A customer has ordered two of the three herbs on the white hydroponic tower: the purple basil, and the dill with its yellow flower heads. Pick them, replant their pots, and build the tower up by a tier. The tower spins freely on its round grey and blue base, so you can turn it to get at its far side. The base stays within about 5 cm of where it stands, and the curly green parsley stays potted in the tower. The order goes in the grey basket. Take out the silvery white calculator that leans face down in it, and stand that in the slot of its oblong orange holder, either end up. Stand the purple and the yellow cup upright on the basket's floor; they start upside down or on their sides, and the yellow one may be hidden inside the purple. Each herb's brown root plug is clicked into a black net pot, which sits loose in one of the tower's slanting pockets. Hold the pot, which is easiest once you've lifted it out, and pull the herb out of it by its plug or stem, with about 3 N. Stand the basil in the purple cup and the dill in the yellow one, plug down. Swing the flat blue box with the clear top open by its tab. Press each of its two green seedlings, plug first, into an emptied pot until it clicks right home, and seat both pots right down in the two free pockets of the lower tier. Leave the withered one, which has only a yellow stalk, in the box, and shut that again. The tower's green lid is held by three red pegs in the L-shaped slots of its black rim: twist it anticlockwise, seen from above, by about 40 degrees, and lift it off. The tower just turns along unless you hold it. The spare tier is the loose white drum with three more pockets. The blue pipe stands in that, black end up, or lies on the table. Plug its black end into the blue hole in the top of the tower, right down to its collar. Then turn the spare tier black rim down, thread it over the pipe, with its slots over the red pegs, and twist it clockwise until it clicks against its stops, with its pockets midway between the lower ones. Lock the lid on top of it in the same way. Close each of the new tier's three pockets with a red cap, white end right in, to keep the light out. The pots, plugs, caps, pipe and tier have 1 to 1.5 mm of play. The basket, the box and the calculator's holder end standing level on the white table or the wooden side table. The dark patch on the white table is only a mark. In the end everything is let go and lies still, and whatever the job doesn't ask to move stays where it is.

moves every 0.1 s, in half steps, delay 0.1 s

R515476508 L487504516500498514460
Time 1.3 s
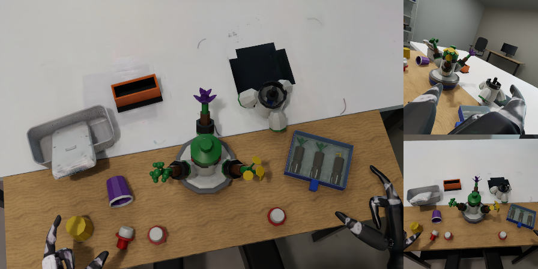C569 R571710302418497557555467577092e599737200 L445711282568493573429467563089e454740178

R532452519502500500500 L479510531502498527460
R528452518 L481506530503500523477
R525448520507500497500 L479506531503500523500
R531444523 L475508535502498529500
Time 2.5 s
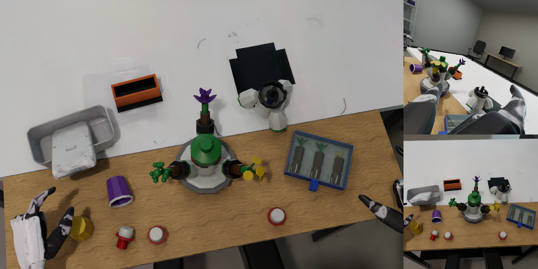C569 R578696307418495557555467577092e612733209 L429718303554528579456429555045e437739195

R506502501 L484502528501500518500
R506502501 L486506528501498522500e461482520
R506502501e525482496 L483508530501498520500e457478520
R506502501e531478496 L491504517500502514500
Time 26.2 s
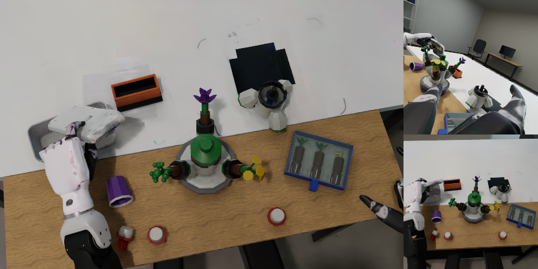C569 R578696307418496557555466577092e623726209 L440711335519550585464423553021e461740233

L500492500
L500492500
L500492500
L500492500
L500492500
L502492500
L500494500
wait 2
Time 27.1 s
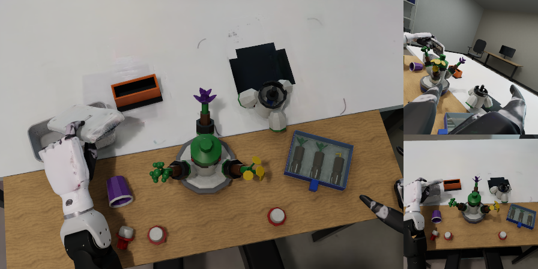C569 R578696307418496557555466577092e623726209 L440711335519550584464424554021e461739235

hold
L503470507499502496490
L506444511497504493490
L512428526494508489490
L515430539490510482490e510460582
L517440549485512478490e517450593
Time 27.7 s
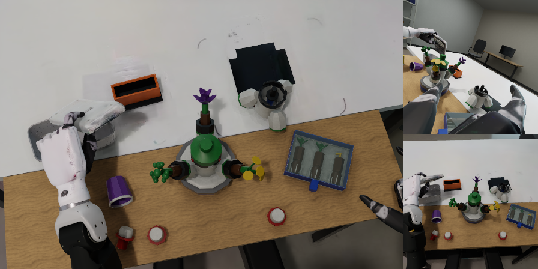C569 R578696307418496557555466577092e623726209 L442703339526555579461431561021e461735242

L520442556484514473490
L524452558482516471490
L522456558484516471490e516434585
L516466557482516473490e521430580
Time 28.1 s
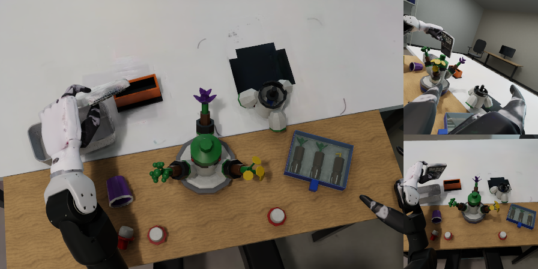C569 R578696307418496557555466577092e623726209 L445696350546559566455452575021e462724259

L522470558482516471490
L528476559482518471490
L526484558480516471490
L516494557480514473490e504426555
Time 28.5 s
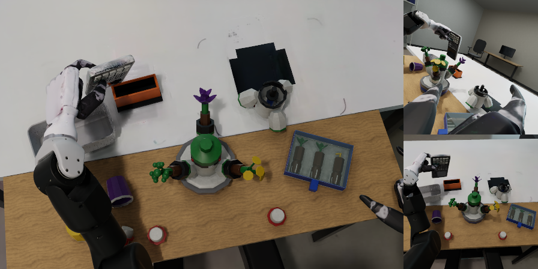C569 R578696307418496557555466577092e623726209 L450695359562557553456470584021e463713269

L516498555480516473490e505424551
L523504550482516473490
L524508540485514480490
L512508530490510486490
